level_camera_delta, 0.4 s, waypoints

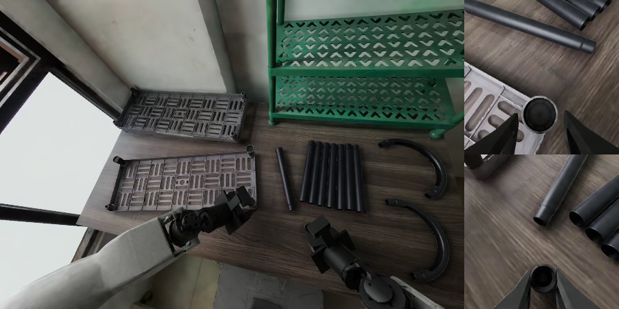R 100 590 25, -38 71 59, 84 0 54, 22. L -65 576 96, 63 70 34, 47 0 -88, 43. Camera 623, -18 89 41, 98 20 0

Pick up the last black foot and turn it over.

R497474499500500501478 L503468500501500498504
